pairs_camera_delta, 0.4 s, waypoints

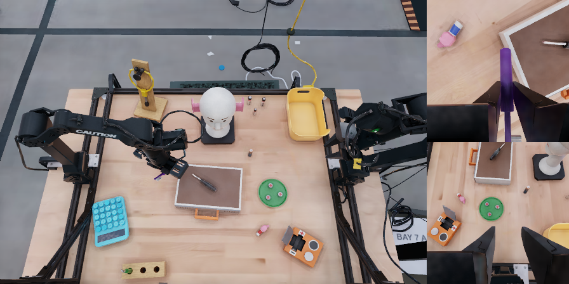R 316 23 796, -53 34 78, 2 -91 41, 30. L -155 91 976, 14 50 86, 85 38 -36, 13. Camera 1031, -1 -40 -91

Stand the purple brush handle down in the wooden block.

R: position x=+0 y=+0 z=+0 rotation rx=+0.0 ry=-0.1 rz=+0.0 grip=-1 | L: position x=-11 y=+136 z=-71 rotation rx=-22.9 ry=-10.7 rz=+13.5 grip=-13
